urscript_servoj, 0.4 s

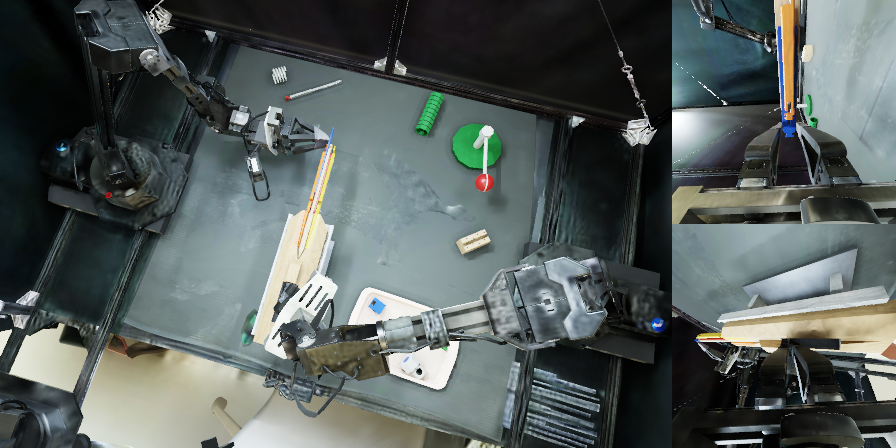R joints 27 33 -23 -32 74 -125, -145 64 139, 40 34 -85, -89 37 -28, 0. L joints 45 24 56 44 -83 85, 166 85 122, 0 -100 -1, 2 1 -100, 20. Camera -204 -40 936, 24 7 -97, 26 -97 0
servoj([0.4677, 0.5801, -0.3962, -0.5663, 1.2869, -2.1895]) # right
rq_move(255) # right
servoj([0.7793, 0.4263, 0.9855, 0.7738, -1.4541, 1.4871]) # left
rq_move(171) # left

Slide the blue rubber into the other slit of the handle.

servoj([0.7343, 0.4218, 1.0172, 0.7314, -1.4735, 1.5063]) # left
rq_move(255) # left
